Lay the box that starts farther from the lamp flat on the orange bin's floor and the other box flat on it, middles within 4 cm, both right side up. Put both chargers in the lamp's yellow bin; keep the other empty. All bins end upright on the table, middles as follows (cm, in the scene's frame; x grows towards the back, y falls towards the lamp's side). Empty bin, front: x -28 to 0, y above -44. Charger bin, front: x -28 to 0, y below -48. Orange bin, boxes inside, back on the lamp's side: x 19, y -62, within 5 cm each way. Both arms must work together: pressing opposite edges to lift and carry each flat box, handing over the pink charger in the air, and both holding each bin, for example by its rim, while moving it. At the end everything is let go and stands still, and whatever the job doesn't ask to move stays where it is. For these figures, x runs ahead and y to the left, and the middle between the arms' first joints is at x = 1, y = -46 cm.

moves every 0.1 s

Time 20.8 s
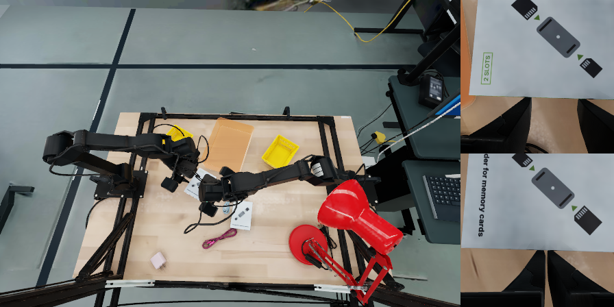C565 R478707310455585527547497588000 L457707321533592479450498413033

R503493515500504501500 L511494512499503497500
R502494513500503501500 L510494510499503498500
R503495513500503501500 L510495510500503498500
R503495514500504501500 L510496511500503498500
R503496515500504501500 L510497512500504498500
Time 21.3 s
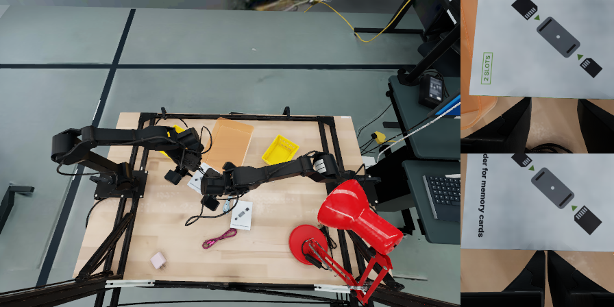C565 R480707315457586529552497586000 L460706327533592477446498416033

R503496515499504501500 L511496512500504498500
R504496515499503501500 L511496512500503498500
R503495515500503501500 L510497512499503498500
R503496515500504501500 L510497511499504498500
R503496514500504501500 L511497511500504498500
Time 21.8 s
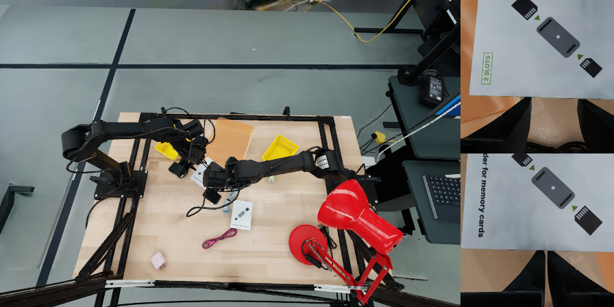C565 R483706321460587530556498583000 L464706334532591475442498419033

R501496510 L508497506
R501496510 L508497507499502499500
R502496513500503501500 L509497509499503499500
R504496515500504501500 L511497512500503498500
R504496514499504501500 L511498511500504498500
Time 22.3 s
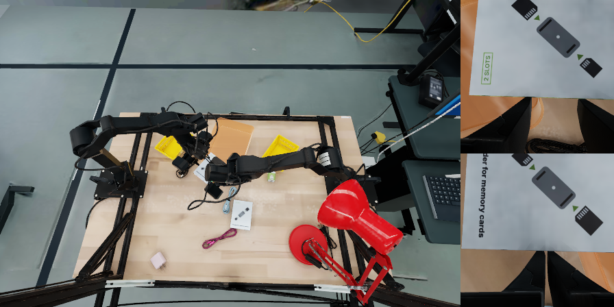C565 R485707326462587531559497581000 L467706339531591474439498421033

R504497514499504501500 L510497510499504499500
R503496515500504501500 L510497511500504499500
R503496514500504500500 L511497511500504498500
R503496515500504500500 L511498511500504498500
R503495515500504501500 L510498511499503499500
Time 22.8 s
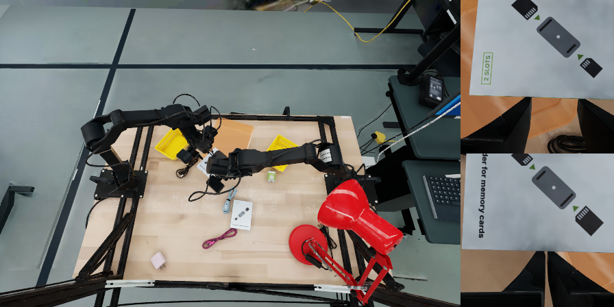C565 R488706331466588532564497577000 L470706346529592472435498424033

R503497514500504501500 L510498510499504499500
R504496514499504501500 L510497511500504499500
R503496514499504501500 L510497511500504499500
R503496515500504501500 L511497511500504499500
R504496515500504500500 L510498511500504499500
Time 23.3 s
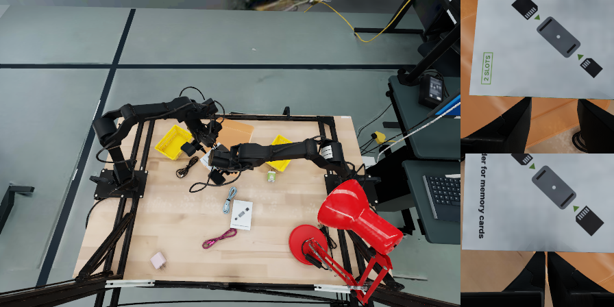C565 R490706337469589532568498573000 L473706353527592471430498428033

R504496515499504500500 L510497511500504498500
R503496514499504501500 L510497510500504498500
R503497514500504501500 L510498510500504499500
R504497515500504501500 L510499510499504499500
R504497515500504500500 L510499510500504499500
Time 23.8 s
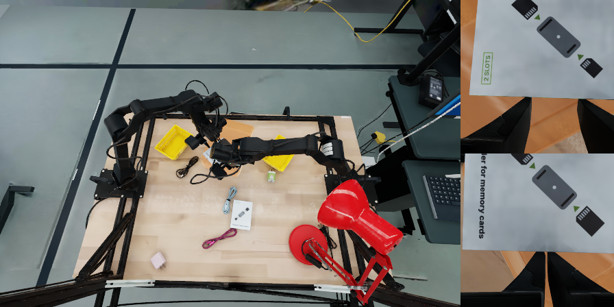C565 R493706343472590532572498569000 L477706360526592470426498433033

R504497515500504500500 L510499510500504499500
R503497515499504501500 L511498509500504499500
R504498515499504501500 L510499510500504500500
R504497515500504500500 L510499510500504500500
R503497513500504500500 L509499508499504499500
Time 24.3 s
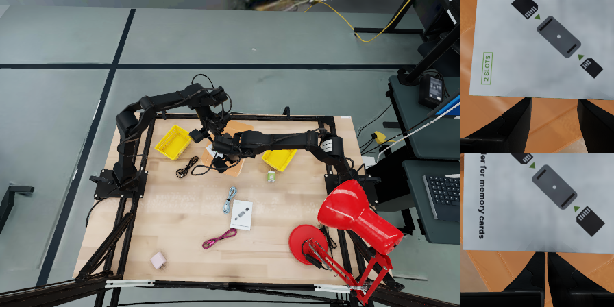C565 R495706348475592532576498565000 L481706366523592469422498437033

R502500512500504501500 L509502507499504499500
R503504513501504501500 L509505507499504499500
R503506513501503501500 L509507508500504499500
R503506513500503501500 L509507508500504499500
R503506513500504501500 L509506507499503499500
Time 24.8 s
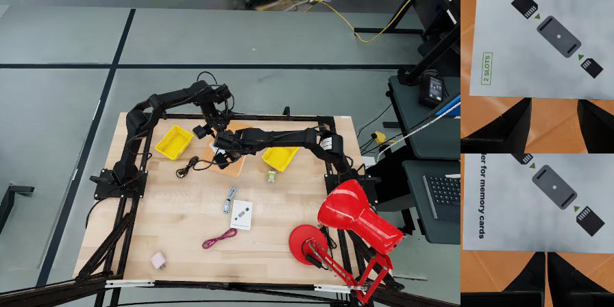C565 R497710353477592532579498561000 L483710372522592468419498441033

R502504512501504501500 L508505505499503499500
R500507508501504501500 L507508503500504499500
R499510506501504501500 L506511501500505499500
R499513505500505501500 L505513499499505499500
R498512505500505501500 L505513499499505499500
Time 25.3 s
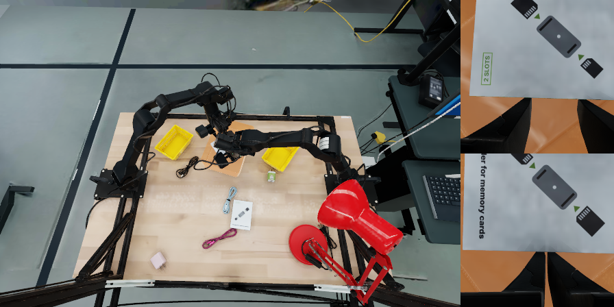C565 R498715355479592533583498556000 L485715374519592466416498446033

R498506505501504501500 L505508498499503499500
R499507504501504501500 L504508498499504499500
R498509503501505501500 L504511498499505500500
R497513503501505501500 L505514497499505500500
R497509503501504501500 L504511497500504499500
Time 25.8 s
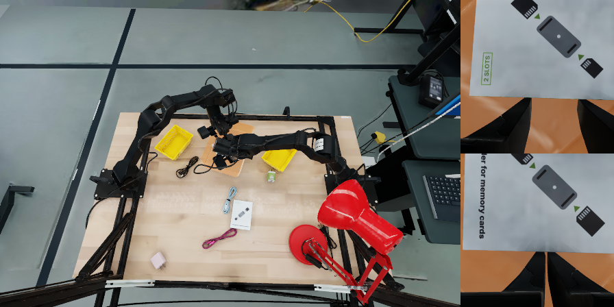C565 R497721355481592535586498550000 L486721375517592465412498452033

R498505503501503501500 L503507498
R499503503501503501500 L502505498499502499500
R501502501 L501504500
R501500499 L500502502
R502495498 L499497502
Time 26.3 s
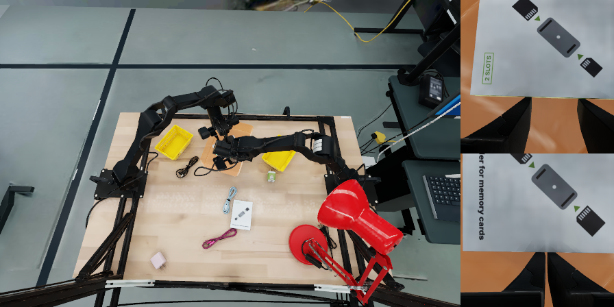C565 R497723355482591537588498548000 L487722375518591463411499454033

R503491497501499501500 L497494503
R502487499501498501500 L498490503500498500500
R503486500500497500500 L498486501500497500500
R502485500500496500500 L498484500500497499500
R502485500501496500500 L498484500499497499500
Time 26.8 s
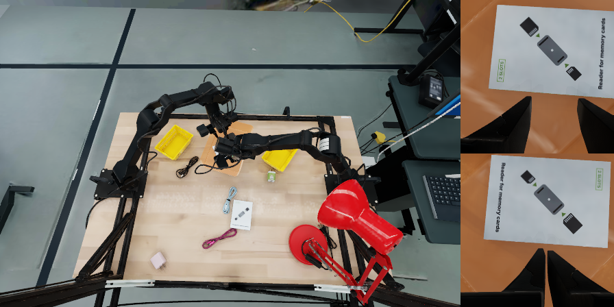C565 R498716354479591537586499551000 L486717376520591463413499451033

R502485500501497500500 L498485500499496500500
R502485500500497500500 L498485501500496500500
R502486500500497500500 L499486500500497500500
R502486500501497501500 L499486500499497499500
R502486500502496501500 L498485500499496498500
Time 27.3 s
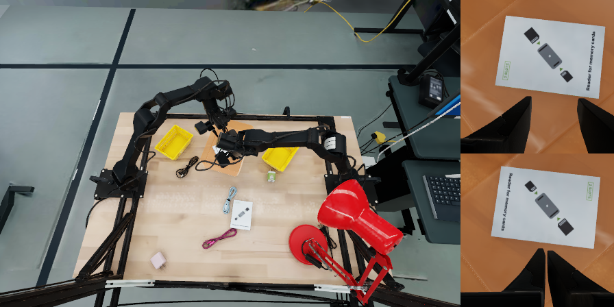C565 R499709355477590537583499556000 L485710375522590463416499446033

R503485500502495501500 L497485500498495499500
R503485500502495501500 L498484500498496499500
R503485500502496501500 L499485501499496498500
R503487500501496501500 L498486500499496498500
R502493500 L499493500
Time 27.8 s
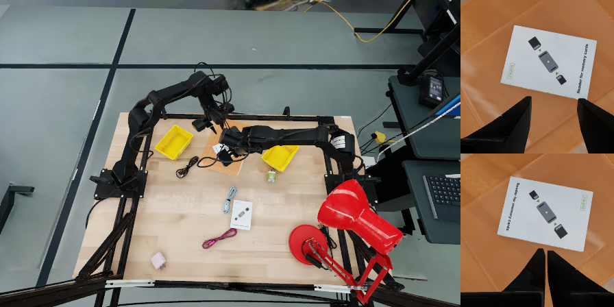C565 R500702354472589537579499562000 L484703375527589463420499440033

L499498500
L500499500
hold
hold
hold
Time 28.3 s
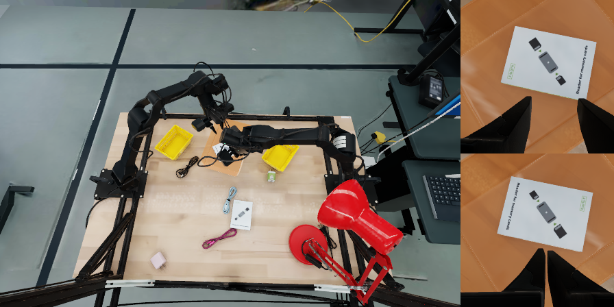C565 R501702354472589537578499562000 L484703375527589463420499440033

hold
R500500499500499500500
R500501495500495497500
R501502492500488494500
R501502488500482493500
R501504485500478491500
R502503482500474490500
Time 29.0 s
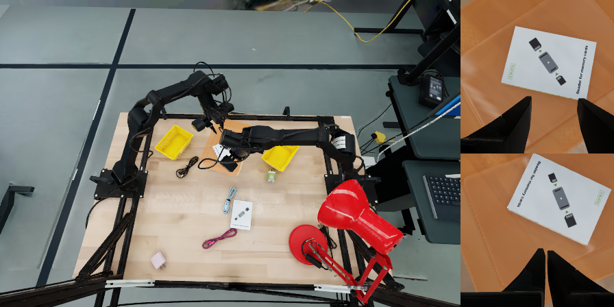C565 R501703349473592529559492580000 L484703375527589463420499440033

R503502480499471490500
R504503479498469490500
R504502478498469491500
R504501478499469493500
R504501480498470494500
